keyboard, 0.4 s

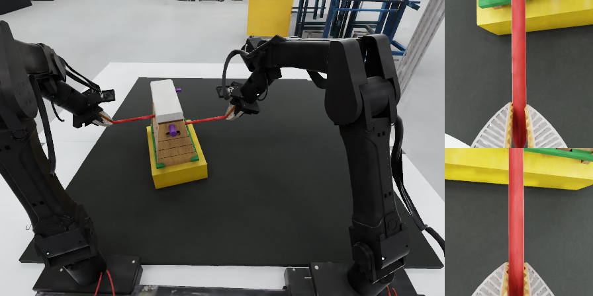R 23 405 629, -52 84 15, -27 -33 90, 7. L -338 402 591, 36 83 42, 26 34 -90, 7. Camera 563, 0 65 76, 100 0 0

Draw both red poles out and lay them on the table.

R> x7 L> a23 s11 e1 x7
